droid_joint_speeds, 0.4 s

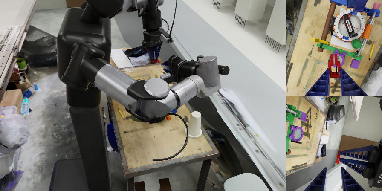R joints -69 -57 52 -80 -147 82 85, 321 -24 309, -48 79 -37, -30 25 92, 24. L joints -93 62 -51 -123 102 92 61, 296 72 297, 11 -20 -97, -85 -53 1, 17. Camera 113 -981 905, 9 78 -62, 99 -12 0

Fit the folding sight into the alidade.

[0.02, 0.25, 0.06, 0.06, -0.12, -0.20, 0.23, 0.77, -0.10, -0.03, -0.06, 0.07, 0.03, -0.04, 0.05, 1.00]
